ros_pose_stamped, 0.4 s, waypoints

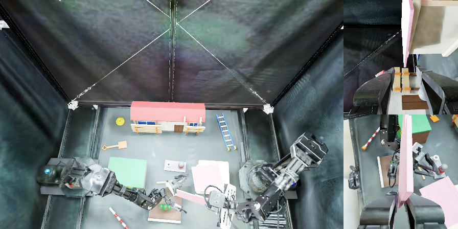R -143 -151 304, 16 61 -77, 96 -27 -1, 3. L -2 -85 116, 56 -83 -3, -5 1 -100, 32. Camera -216 4 1238, 43 -1 -90, 2 -100 2
right_pose: {position: {x: -0.1432, y: -0.1507, z: 0.3043}, orientation: {x: -0.752, y: -0.566, z: -0.264, w: 0.209}}
right_gripper: {position: 0.0031}
left_pose: {position: {x: -0.0017, y: -0.0855, z: 0.1159}, orientation: {x: -0.221, y: 0.684, z: -0.669, w: 0.191}}
left_gripper: {position: 0.0315}

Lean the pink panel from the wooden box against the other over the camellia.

right_pose: {position: {x: -0.1430, y: -0.1507, z: 0.3041}, orientation: {x: -0.752, y: -0.566, z: -0.264, w: 0.209}}
right_gripper: {position: 0.0000}
left_pose: {position: {x: -0.0114, y: -0.0916, z: 0.1164}, orientation: {x: -0.204, y: 0.673, z: -0.680, w: 0.206}}
left_gripper: {position: 0.0318}
